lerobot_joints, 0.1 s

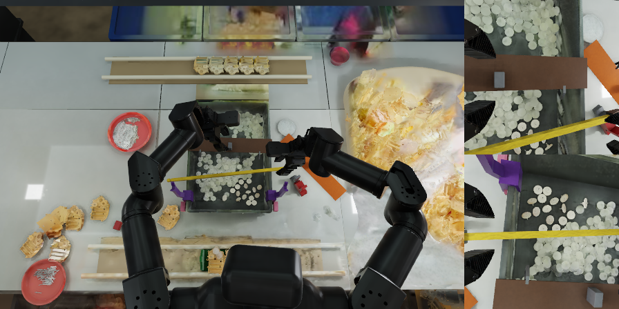R joints -81 -41 99 -92 -27 37 50, 480 -131 155, -1 29 -96, 100 7 1, 41. L joints -78 19 -94 -49 25 19 -62, 583 83 167, -2 -37 -93, -100 4 0, 55. Camera 74 59 1389, 35 0 -94, 0 -100 0
{"right_j1.pos": -80.6, "right_j2.pos": -41.0, "right_j3.pos": 99.2, "right_j4.pos": -91.9, "right_j5.pos": -27.4, "right_j6.pos": 36.5, "right_j7.pos": 49.6, "right_grip.pos": 39, "left_j1.pos": -78.4, "left_j2.pos": 19.0, "left_j3.pos": -93.8, "left_j4.pos": -49.4, "left_j5.pos": 24.8, "left_j6.pos": 19.2, "left_j7.pos": -61.8, "left_grip.pos": 52}

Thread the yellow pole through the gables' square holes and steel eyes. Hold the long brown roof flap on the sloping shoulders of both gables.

{"right_j1.pos": -81.0, "right_j2.pos": -40.7, "right_j3.pos": 100.0, "right_j4.pos": -90.3, "right_j5.pos": -26.5, "right_j6.pos": 34.9, "right_j7.pos": 51.0, "right_grip.pos": 40, "left_j1.pos": -78.3, "left_j2.pos": 18.7, "left_j3.pos": -93.7, "left_j4.pos": -49.0, "left_j5.pos": 24.8, "left_j6.pos": 19.1, "left_j7.pos": -61.8, "left_grip.pos": 53}
